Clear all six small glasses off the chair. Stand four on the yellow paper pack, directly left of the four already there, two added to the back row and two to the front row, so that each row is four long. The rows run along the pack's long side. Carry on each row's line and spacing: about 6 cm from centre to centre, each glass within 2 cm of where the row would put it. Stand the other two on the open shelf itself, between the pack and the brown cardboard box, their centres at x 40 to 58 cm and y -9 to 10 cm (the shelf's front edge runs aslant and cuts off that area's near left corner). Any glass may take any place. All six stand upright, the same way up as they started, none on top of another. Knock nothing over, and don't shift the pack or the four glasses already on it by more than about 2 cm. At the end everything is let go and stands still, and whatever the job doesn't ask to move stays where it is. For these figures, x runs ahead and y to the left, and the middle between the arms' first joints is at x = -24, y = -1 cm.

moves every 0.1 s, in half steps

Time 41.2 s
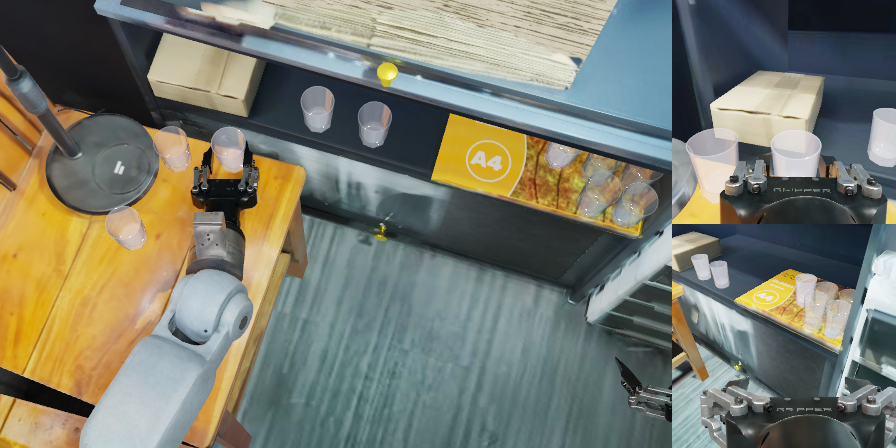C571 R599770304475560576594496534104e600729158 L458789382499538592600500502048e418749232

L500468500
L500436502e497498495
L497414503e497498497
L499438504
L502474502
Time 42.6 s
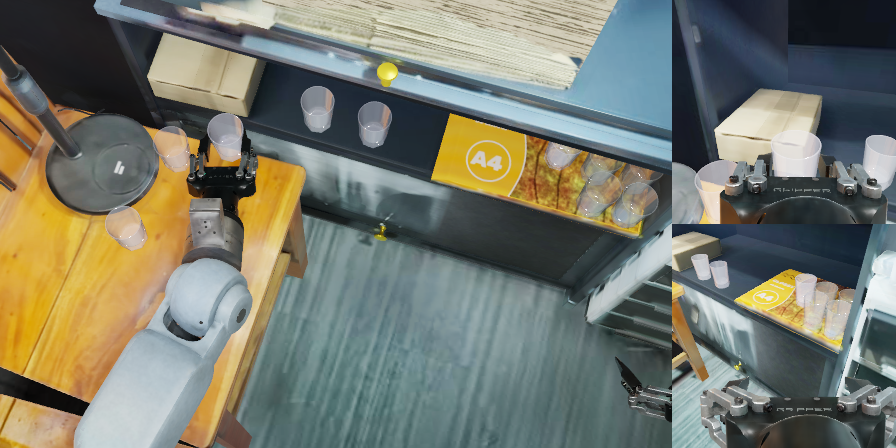C571 R599770304475560576594496534104e600729158 L460776381498539592600500502048e418749232

L557478501502506498490
L568478499500512498490
L572476498500516500490
L572474498500516500490
L574476498500518500490
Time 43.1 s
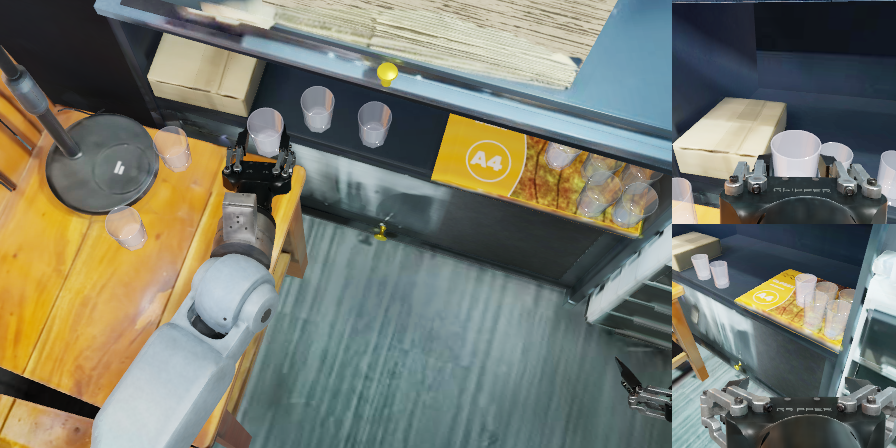C571 R599770304475560576594496534104e600729158 L475771381508539592600500492048e421749236

L574478498502520500490
L572480500502522500490
L574484498500522500490
L572486498500522500490
L574488498500524500490
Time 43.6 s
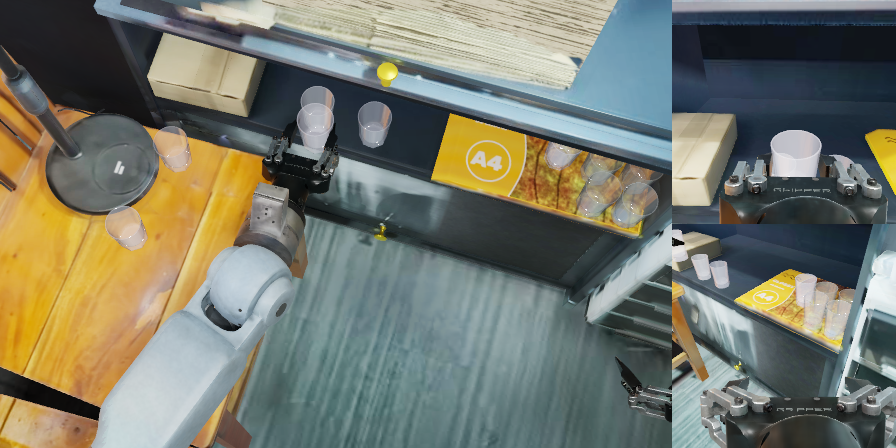C571 R599770304475560576594496534104e600729158 L493767380526538589596499472048e421748241

L572494498500526500490e490480533
L570496500500526500490e490478535
L568502499500526500490
L570502500500526500490
L570506500500524502490
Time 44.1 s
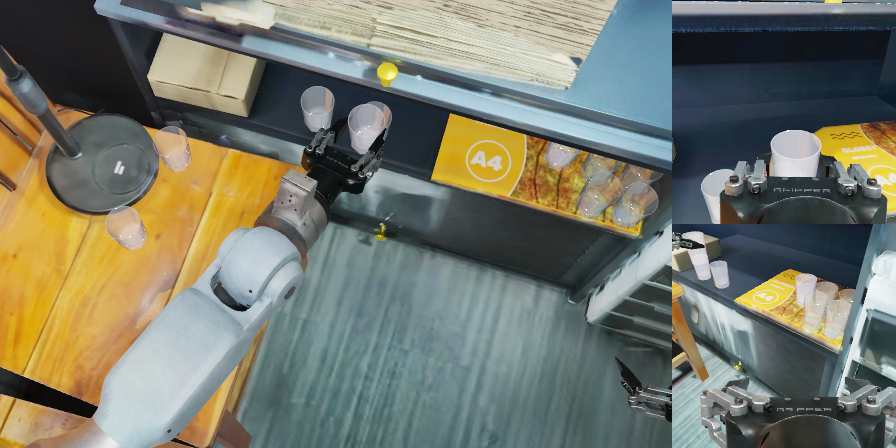C571 R599770304475560576594496534104e600729158 L511766380546538580587499451048e420744249

L570504500502524502490
L570508500502526500490
L570510500500526500490
L567512501500524500490
L567510501500522500490
